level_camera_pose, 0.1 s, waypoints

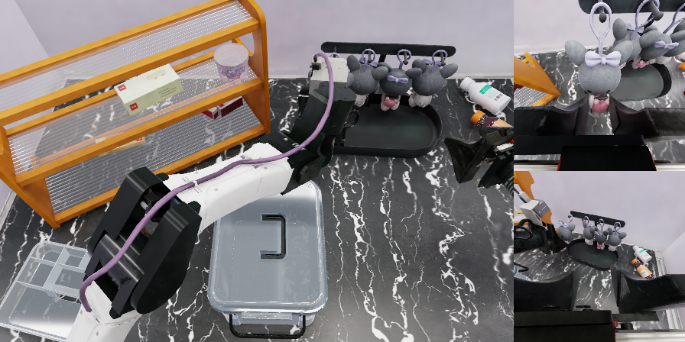R 303 506 395, -29 2 96, 96 1 29, 57. L 101 604 524, 23 38 90, 97 -5 -22, 35. Camera 705, -5 83 56, 100 6 0
R576627349471502596596501529057 L525651381523538590597495478035

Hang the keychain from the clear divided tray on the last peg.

R576627349471503596596501529057 L526651385523538589597494477032
